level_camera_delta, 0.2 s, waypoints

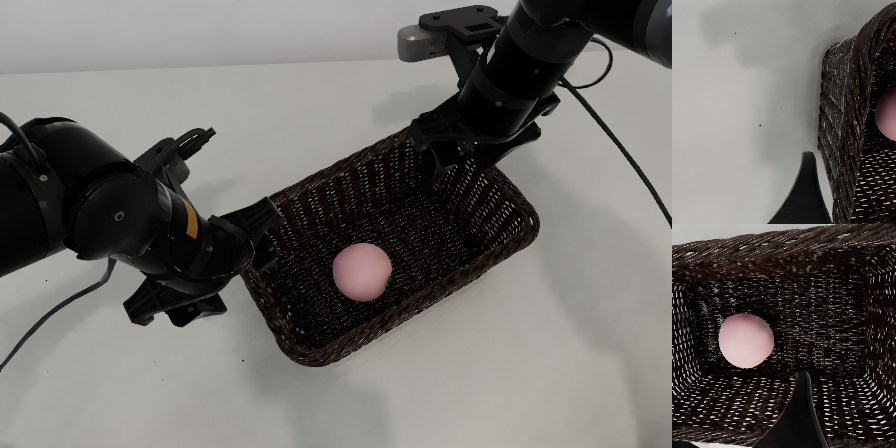R 95 455 327, -22 98 0, 89 20 41, 56. L -112 475 215, 22 96 18, 82 -28 51, 54. Camera 606, -4 87 50, 100 5 0

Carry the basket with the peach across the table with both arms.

R530491520500494504499 L501499502500500500501
